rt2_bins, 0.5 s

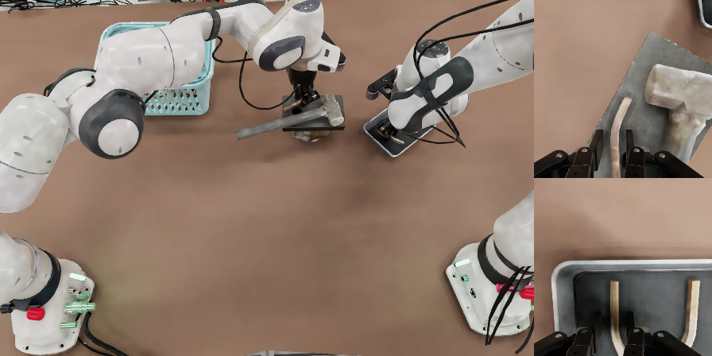R 412 -371 15, 0 1 -100, 59 -81 0, 28. L 482 -110 106, 4 -6 -100, -89 -46 -1, 28. Camera -245 9 1071, 45 -1 -89, -4 -100 -1

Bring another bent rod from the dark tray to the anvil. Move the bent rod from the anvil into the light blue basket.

0 128 128 128 127 129 128 255 129 128 128 128 129 129 255
